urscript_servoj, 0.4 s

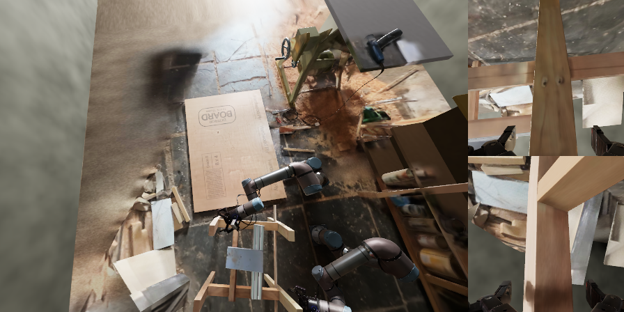R joints 105 -52 56 -166 -85 -5, 863 90 496, 90 33 -29, -36 93 -7, 87. L joints 119 -100 120 -168 -124 26, 475 553 432, 89 -14 -43, 21 97 10, 87. Camera 745 5 1651, -3 -30 -95, -99 10 0
servoj([1.8358, -0.9004, 0.9720, -2.9003, -1.4919, -0.0885]) # right
rq_move(1) # right
servoj([2.0736, -1.7534, 2.0866, -2.9298, -2.1592, 0.4534]) # left
rq_move(1) # left

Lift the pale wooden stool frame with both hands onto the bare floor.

servoj([1.8338, -0.9570, 1.0619, -2.9405, -1.4896, -0.0878]) # right
servoj([2.1105, -1.7857, 2.1089, -2.9053, -2.1919, 0.4776]) # left
